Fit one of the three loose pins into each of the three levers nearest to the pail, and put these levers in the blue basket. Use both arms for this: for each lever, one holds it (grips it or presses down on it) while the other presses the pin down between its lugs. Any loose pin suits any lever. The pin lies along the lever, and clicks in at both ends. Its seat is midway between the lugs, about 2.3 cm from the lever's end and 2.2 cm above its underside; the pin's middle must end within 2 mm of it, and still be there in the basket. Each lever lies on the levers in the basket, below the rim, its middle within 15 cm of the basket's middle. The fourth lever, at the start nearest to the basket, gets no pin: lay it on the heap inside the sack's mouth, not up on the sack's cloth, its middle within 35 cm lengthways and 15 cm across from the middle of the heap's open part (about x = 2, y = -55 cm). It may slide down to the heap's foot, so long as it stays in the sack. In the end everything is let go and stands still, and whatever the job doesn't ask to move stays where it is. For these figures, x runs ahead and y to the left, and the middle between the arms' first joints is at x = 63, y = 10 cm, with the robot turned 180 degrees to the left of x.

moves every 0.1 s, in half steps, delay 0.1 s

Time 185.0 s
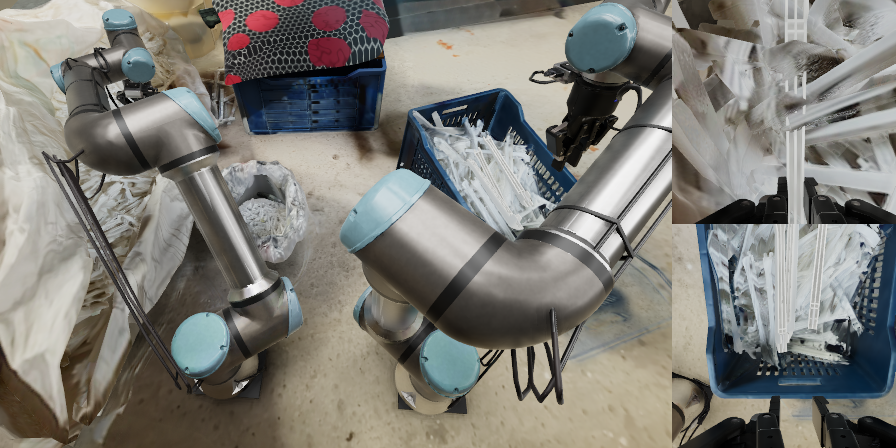C559 R614643371509597477594499533030 L349711480480598496404480480016

L502510498
L500508500
L500510500
L500510500
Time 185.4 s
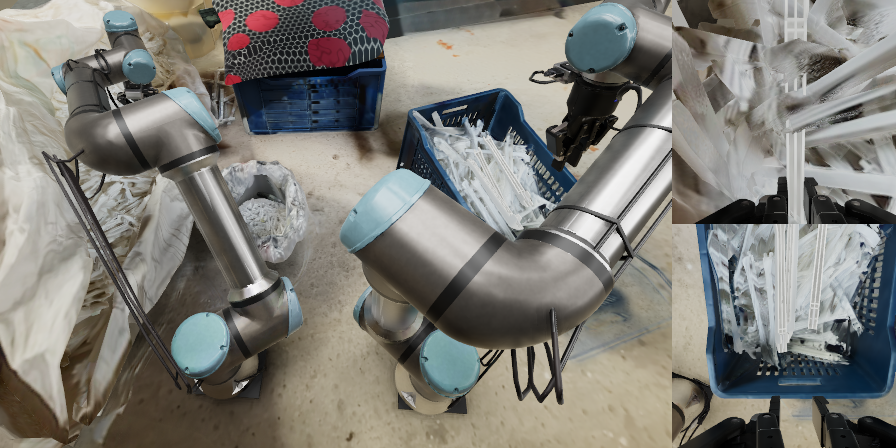C559 R614643371509597477594499533030 L349712479481598496404480480016

L500510500
L500510500
L500510500
L500512500
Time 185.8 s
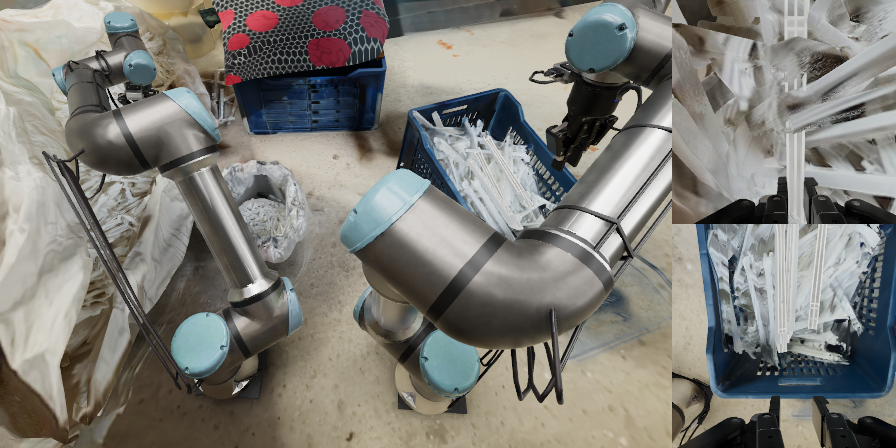C559 R614643371509597477594499533030 L349713480481598496404480480016

L500510500
L502510498
L502510498
L502510498
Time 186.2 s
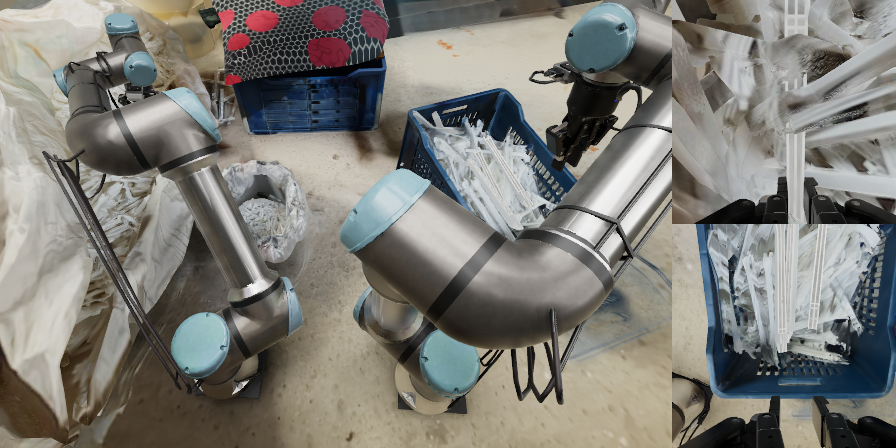C559 R614643371509597477594499533030 L349714480481598496404480480016

L500510500
L500500500
hold
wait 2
L500498500500500500514
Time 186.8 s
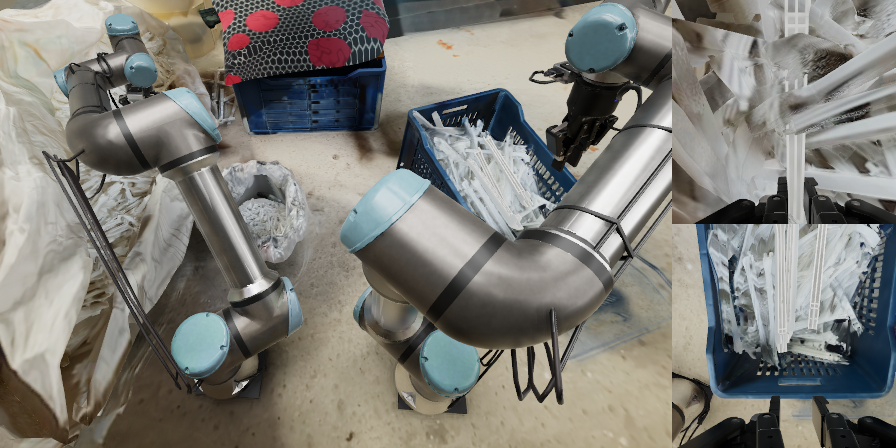C559 R614643371509597477594499533030 L349715480481598496404480480016

L500498500500500500514
L500500500500500500514
L500500500500500500514
L500500500500500500508
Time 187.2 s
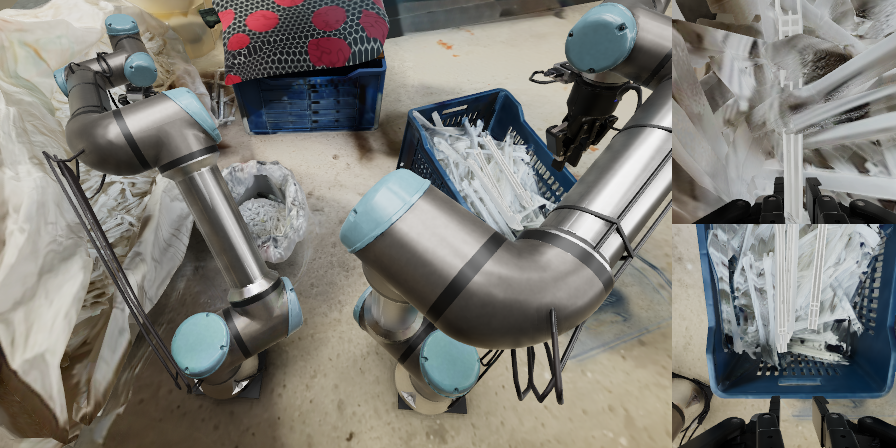C559 R614643371509597477594499533030 L349714480481598496404480480026

hold
hold
hold
hold
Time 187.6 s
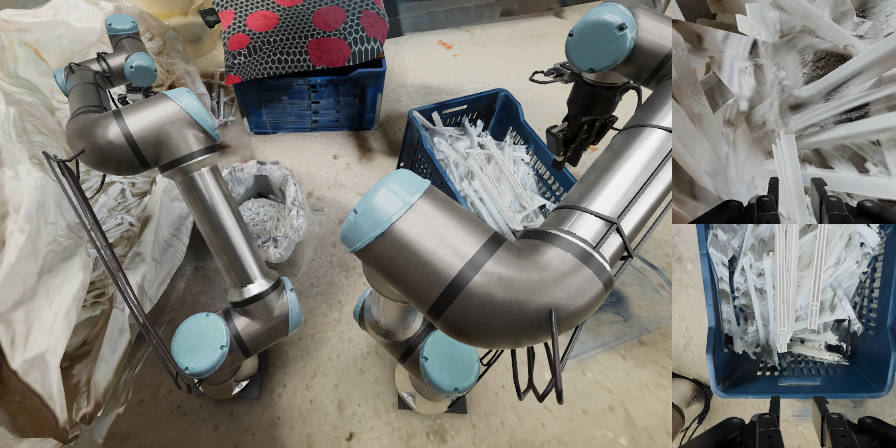C559 R614643371509597477594499533030 L349714480481598496404480480030

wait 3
L500492500
L500484500
L500464500
L500446500
L500408500
L500376500
L506354501
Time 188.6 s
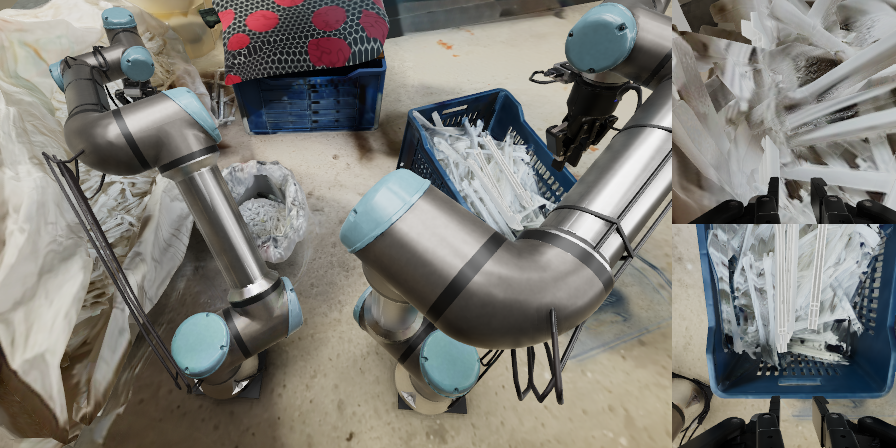C559 R614643371509597477594499533030 L349709480481598496404480480029

L513338502
L519330503
L525328504
L521366502
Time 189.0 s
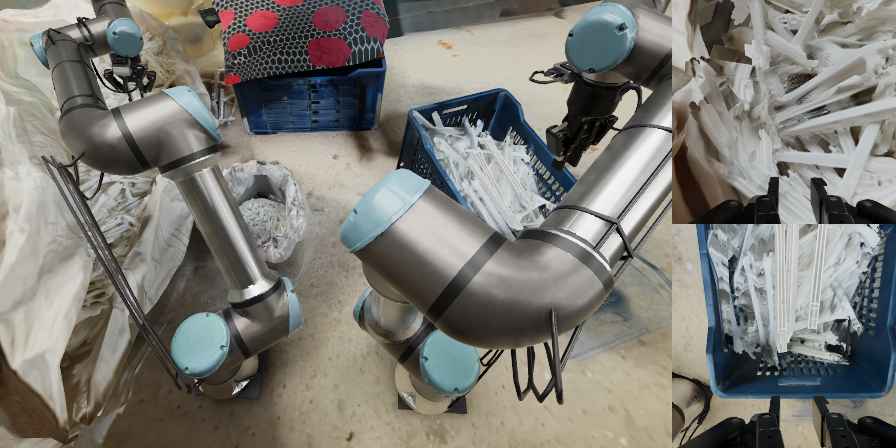C559 R614643371509597477594499533030 L350691480481598496404480480029

L514406501
L510444500
L506470499
L504486499
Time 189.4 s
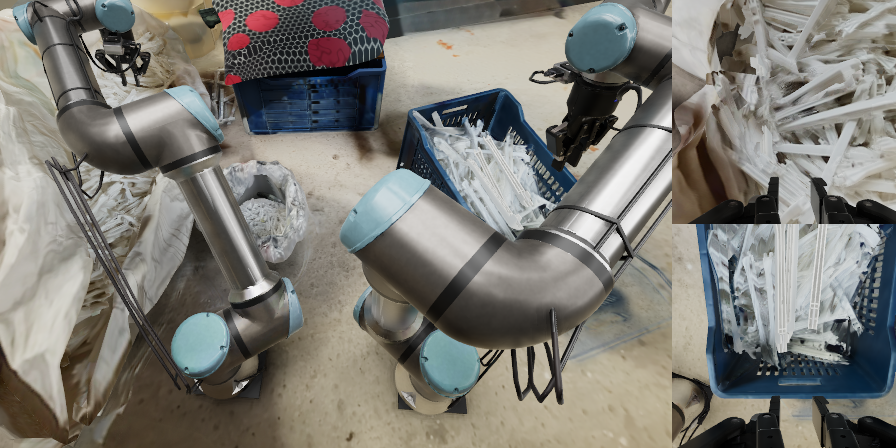C559 R614643371509597477594499533030 L352678480481598496404480480029

L502492500
L500494500
L500496500
hold
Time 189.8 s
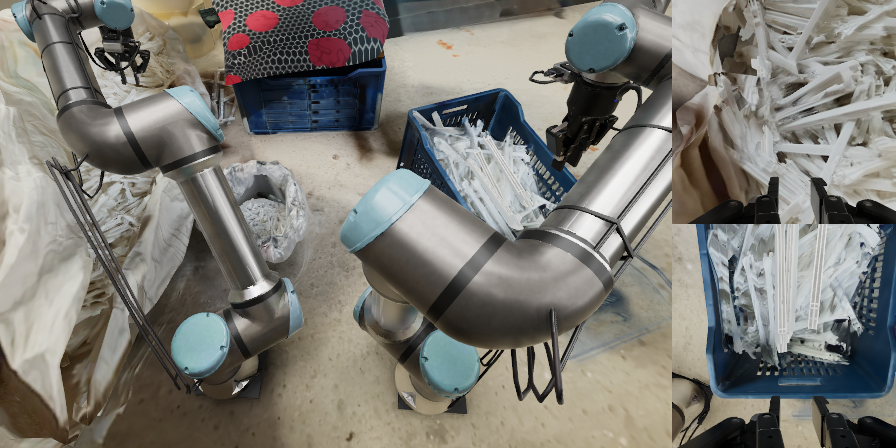C559 R614643371509597477594499533030 L353677480481598496404480480029

hold
hold
hold
hold
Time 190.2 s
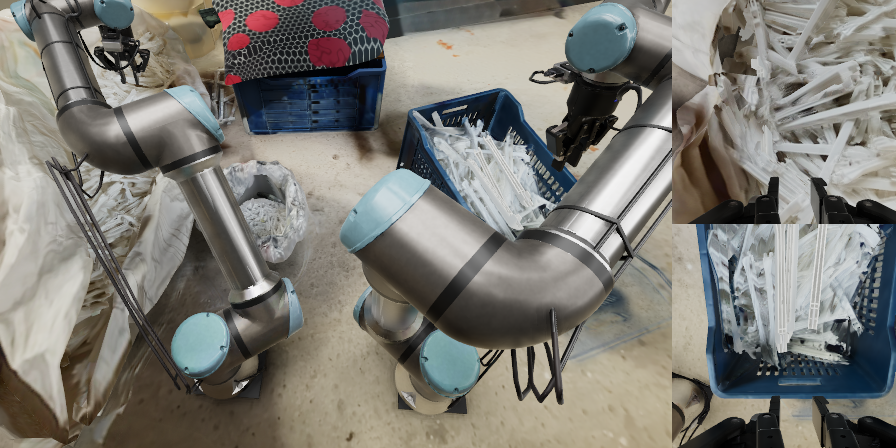C559 R614643371509597477594499533030 L353677480481598496404480480029

hold
hold
hold
hold
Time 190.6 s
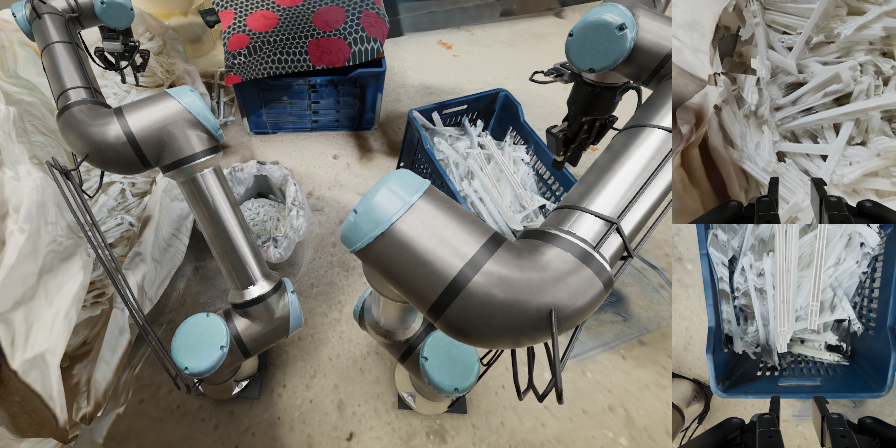C559 R614643371509597477594499533030 L353677480481598496404480480029

hold
hold
hold
hold
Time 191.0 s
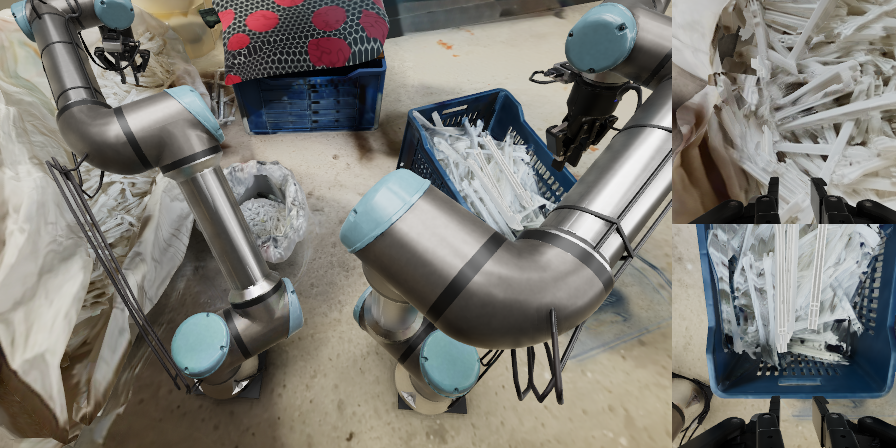C559 R614643371509597477594499533030 L353677480481598496404480480029

hold
hold
hold
hold
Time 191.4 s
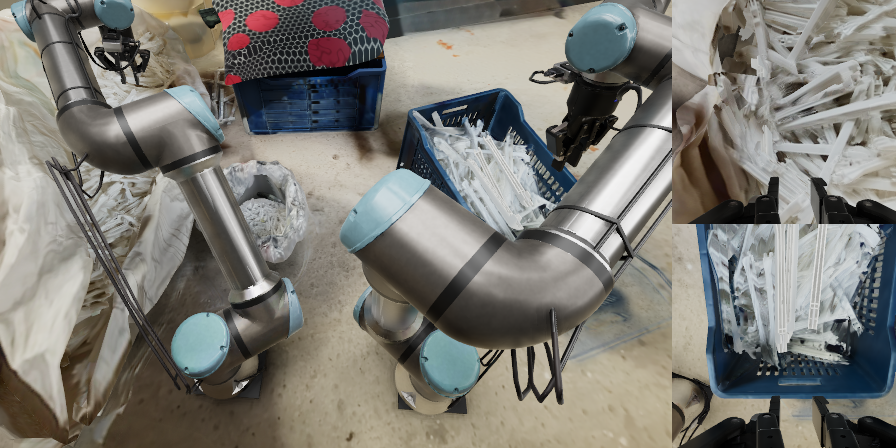C559 R614643371509597477594499533030 L353677480481598496404480480029

done
